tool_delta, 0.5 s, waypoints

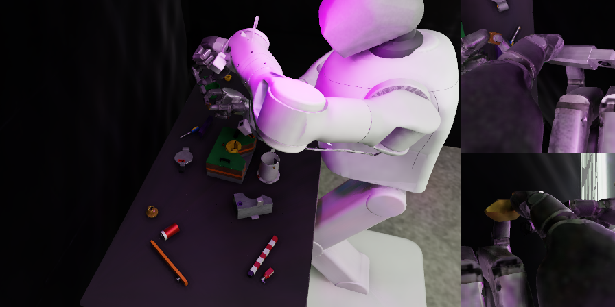R -71 740 920, -68 -25 -69, 71 0 -70, 12, tips -45 -84 197, -44 -102 196, -28 -77 98, -6 -78 91, 12 -85 82. L -101 640 915, -68 71 -16, -46 -25 85, 11, tips -43 87 192, -44 107 193, -26 79 99, -6 81 93, 13 87 83. Camera 994, 0 72 69, 100 0 0

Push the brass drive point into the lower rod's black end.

R495489495503504503488t500500500i500500500 L500500500500500500489t500500500i500499500
